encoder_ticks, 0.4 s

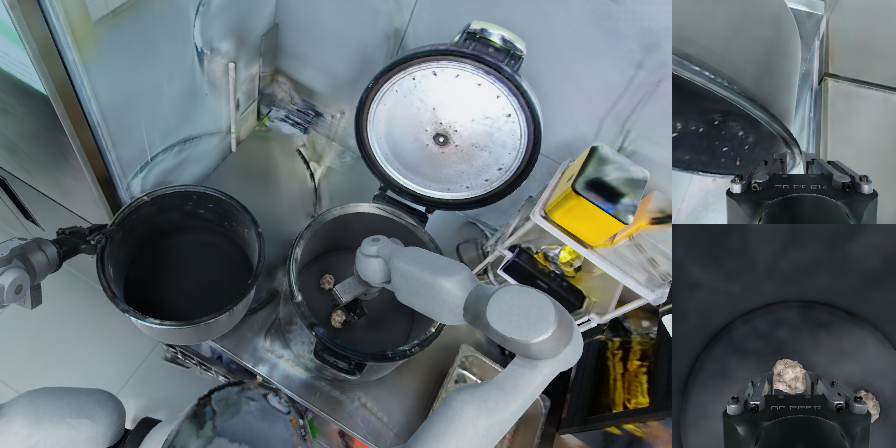R joints -125 -68 64 101 35 5 -49, 405 -133 110, -12 8 -99, 65 76 -1, 36. L joints 33 33 40 -124 76 1 -3, 422 445 223, 78 -15 -61, 10 99 -12, 18. Camera -1 -4 1196, 53 -5 -85, 22 -96 19
629,1278,2778,3194,2452,2100,1488,36,2421,2423,2507,640,2911,2060,2009,18

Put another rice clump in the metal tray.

710,1315,2817,3192,2484,2126,1393,35,2423,2423,2504,642,2907,2051,2010,0
